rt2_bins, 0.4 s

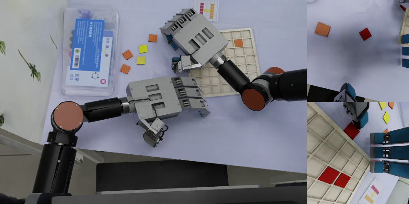R 504 -49 17, 13 7 -99, -99 -9 -14, 18, tips -102 -69 134, -90 -98 127, -65 -114 123, -40 -130 119. L 270 -2 34, -13 15 -98, 70 -69 -20, 141, tips -105 37 147, -155 201 129, -125 219 128, -94 233 127. Camera 85 36 907, 28 -1 -96, -4 -100 0

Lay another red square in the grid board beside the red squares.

0 128 122 137 128 128 128 218 128 128 128 128 128 128 128 128 128 128 128 128 128 128 128 128 128 128 6 128 128 128 128 128 128 128 128 128 128 128 128
